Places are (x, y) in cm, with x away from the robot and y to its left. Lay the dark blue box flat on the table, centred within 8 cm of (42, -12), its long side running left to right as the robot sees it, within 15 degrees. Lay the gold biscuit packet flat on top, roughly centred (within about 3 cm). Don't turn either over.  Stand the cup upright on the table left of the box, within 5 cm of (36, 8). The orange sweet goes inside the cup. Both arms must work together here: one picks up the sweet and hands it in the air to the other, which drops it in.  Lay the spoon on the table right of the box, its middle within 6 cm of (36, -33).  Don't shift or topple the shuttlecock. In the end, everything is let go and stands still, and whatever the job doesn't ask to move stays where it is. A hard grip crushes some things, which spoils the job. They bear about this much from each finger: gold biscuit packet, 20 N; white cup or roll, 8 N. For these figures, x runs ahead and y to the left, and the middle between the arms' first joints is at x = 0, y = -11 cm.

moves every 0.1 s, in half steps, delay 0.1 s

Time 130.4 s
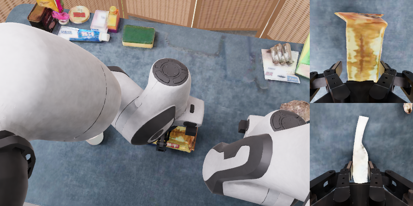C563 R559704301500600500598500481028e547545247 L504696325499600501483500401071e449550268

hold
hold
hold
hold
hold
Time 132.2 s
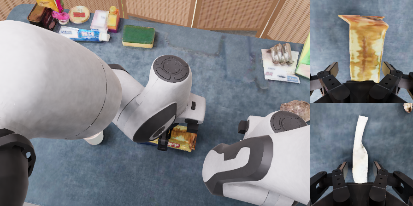C563 R559703300500600501598500481050e547545244 L505693326500600500484500401085e448549266

R503456504 L489404496498494498500
R509446515498500500500 L482406501491482496460
R515438524 L477416506484470491460
R529442543498498500500 L472434515479462488460
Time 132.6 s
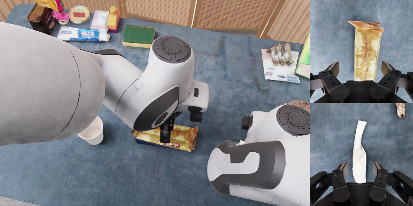C563 R560697302499600501598501482050e548543238 L505680328503600497491497400071e442546262

R542448561498496498500 L471448520479460488465
R552458571498494498500 L472460522479458488475
R559470576496490499500 L474468521477456488485
R564478579495490497500 L475472521477456488494
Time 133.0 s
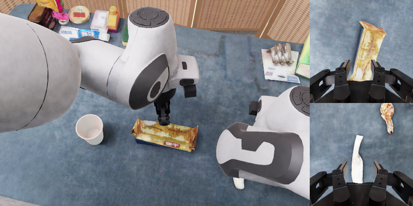C563 R564689310499600503599502483050e549542235 L502674332513598488512487402036e438544261

R564484581493490497500 L476474523477456488500
R565490583493490497500 L478474523477454488500
R563494584494490499500 L478474523475454488500
R563502586494490499500 L478476525475452488500
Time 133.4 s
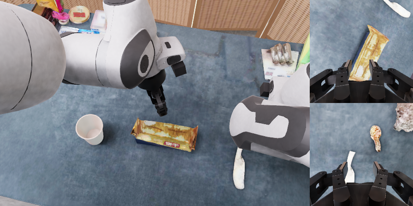C563 R572685321500600503599501488050e550543239 L500670336525595482531474409035e436544262

R563506586492490500500 L480476524475452488500
R558528579492488500500 L480478524473452489500
R552546571492488500500 L480478524473452489500
R539562554492488500500 L481480526473452489500
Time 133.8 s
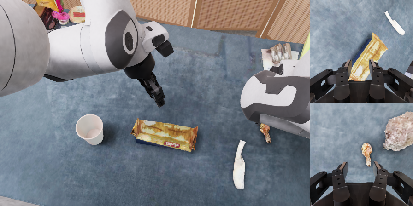C563 R578685330499600503600501492050e551545246 L498667340536591479547463420035e435544263

R528570539492490500500 L481482526473452489500
R518564529494492499500 L481482526473452489500
R513554524498494498500 L481484526471452489500
R512536522 L481484526471452487500
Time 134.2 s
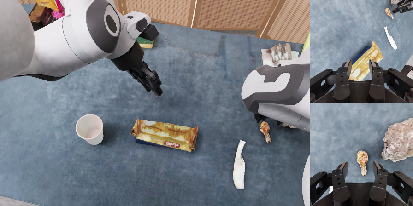C563 R581693334499600500600501496050e552550255 L496663345549584479561449440035e433545264

R512522520 L481484526471452487500
R512512520 L481484526471454489500
R512508520 L482486524474458491500
R509508517 L487488517478466492500
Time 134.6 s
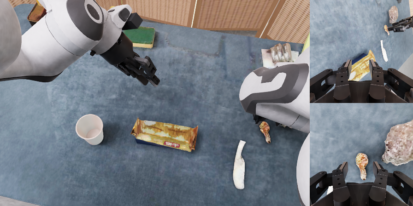C563 R582695335499600500600501497050e553551258 L493660349560578482568438461035e431545265

R506508511 L490490512480472494500
R503508506 L490492510480476494500
R500504502 L489492508480476494500
L489494508483480495500
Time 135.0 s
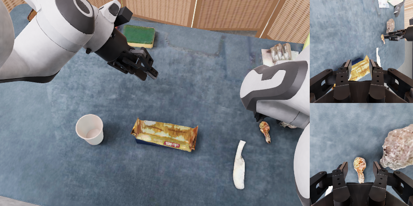C563 R583696336500600500600500498050e553552260 L493658352565574485569433472035e431545265

L487496507485480497500
R497496496 L489496506485480497500
R497496496 L490498502487484496500
R497496496 L491500498489490498500
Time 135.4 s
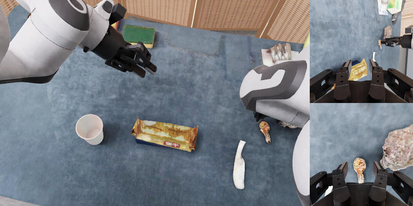C563 R583697337500600500600500498050e553553260 L492657354569571488569430482035e430545265

R499496496 L491504494490494500500
R499496496 L492504491490496502500
R499496496 L492504491492496501500
R499496496 L492504491492496501500
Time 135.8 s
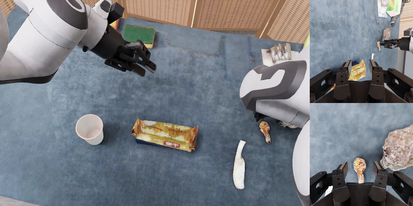C563 R583697337500600500600500498050e553553260 L492657354570571489569429484035e430545265

R499496496 L492504491492498501500
R499496496 L492504491492498501500
R497496496 L492504491492498501500
R497496496 L493504493492496501500
R497496496 L493504493492496501500
R497496496 L493504493494498501500
R497496496 L493504493494498503500
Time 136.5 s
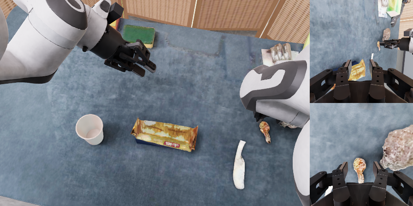C563 R583697337500600500600500498050e553553260 L492656354570571488569429485035e430545265

R497496496 L495506493
R497496496 L495506493
R497506496 L495506493
R497518494 L495506493
R497526494500502500500 L495506493
R497530496 L495504493
R500532500500504500500 L495504493
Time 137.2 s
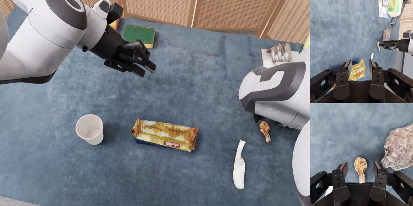C563 R582697336500600500600500497050e553553260 L491657354570571488569429487035e430545266

R502528502 L495502493
R505530503 L497502493
R505530503 L497502493
R503532504 L497502493
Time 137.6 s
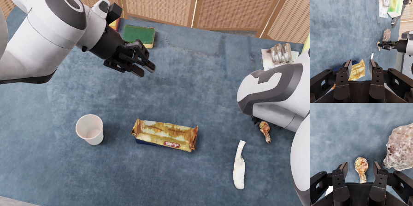C563 R582700335500600501600501496050e553554262 L491657354570570488569429488035e430545266

R503530504 L497502493
R503526504 L499502494
R503520506 L499502494
R505516505 L501500496
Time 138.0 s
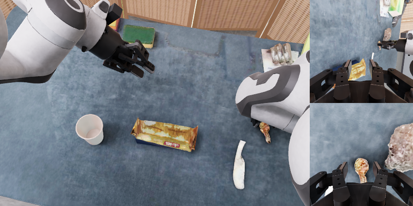C563 R582702335500600500600500495050e553555263 L491657354569571487570430487035e430545266

R505514505
R505514505
R503514506
R503514506
R503514506
R503512507
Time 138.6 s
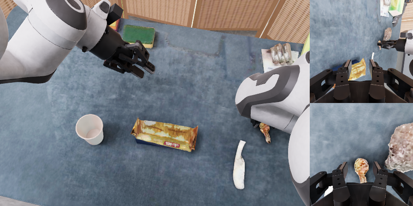C563 R582702335500600500600500495050e554555263 L491657354569571487570430487035e430545266

R503510507
R503510507
R503510507
R503510507
R503510507
R503508507
R503506507
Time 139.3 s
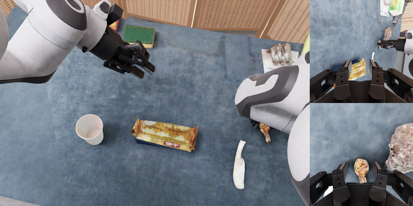C563 R582703335500600500600500495050e554555264 L491657353569571487570430487035e430545266

R503504506
R503502504
hold
hold
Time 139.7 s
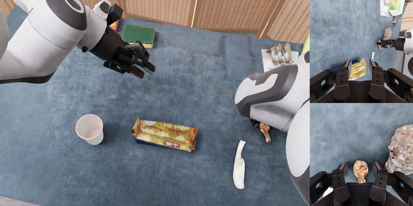C563 R582704336500600500600500495050e554556265 L491657353569571487570430487035e430545265

hold
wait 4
R500500498498502500460
R500500498498502500460
R500500498498502500460
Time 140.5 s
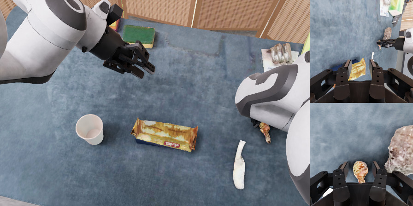C563 R583704336500600500600500496042e554556265 L491657353569571487570430487035e430545265

R500500498498502500463
R500500498498502500472
R500500498498502500473
R500500498498502500473
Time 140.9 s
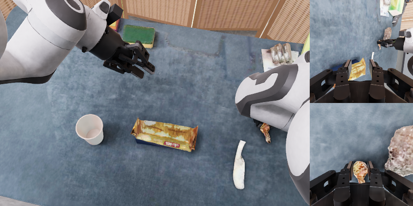C563 R583704336500600500600500495027e554556265 L491657353569571487570430487035e430545265

hold
hold
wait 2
R500480498
R500460498
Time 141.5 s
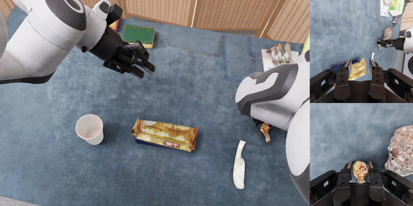C563 R583704336499600499600501495027e554556264 L491657353569571487570430487035e430545265

R488422500498508500490
R476388503496514501490
R456384502494528501490
R440394503491538504490
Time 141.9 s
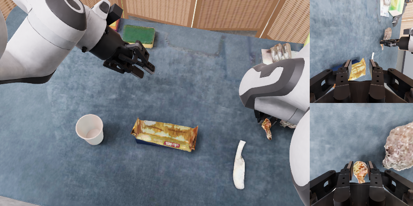C563 R581695337497600497599502486027e553553261 L491657353569571487570430487035e430545265

R431422501489544504490
R431444501487548505490
R433460501485550505490
R431466503485550507490
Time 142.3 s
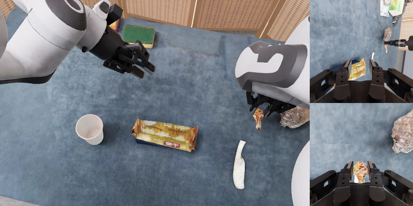C563 R571685339493599491593504462027e550549255 L491657353569571487570430487035e430545265

R428466508485550509490
R427466510488552510490
R423466513488552510490
R421468513486552513490
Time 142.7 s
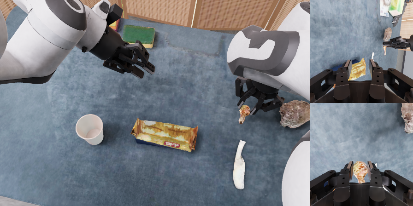C563 R560681340484598486579504439027e548549255 L491657353569571487570430487035e430545265

R419468513487550515490
R419470513487550517490
R417474514487550517490
R417476514487548519490
